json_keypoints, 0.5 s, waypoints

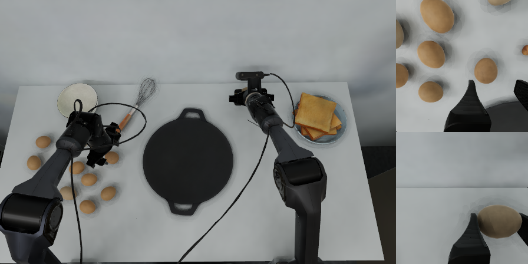R 575 -217 35, 61 0 -79, 0 -100 0, 55. L 362 237 70, -3 0 -100, 90 -44 -2, 59. Camera 67 -48 985, 36 1 -93, -2 -100 -1
{"right": {"points": [502.0, -217.0, 130.3, 575.2, -179.5, 35.3, 575.3, -254.1, 35.3]}, "left": {"points": [365.4, 236.2, 189.6, 397.7, 219.4, 68.7, 327.1, 254.1, 70.6]}}

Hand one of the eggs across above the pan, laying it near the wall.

{"right": {"points": [499.9, -218.1, 111.9, 571.2, -183.9, 15.1, 570.8, -253.7, 15.4]}, "left": {"points": [365.3, 236.1, 189.4, 397.6, 219.2, 68.5, 326.8, 254.0, 70.4]}}
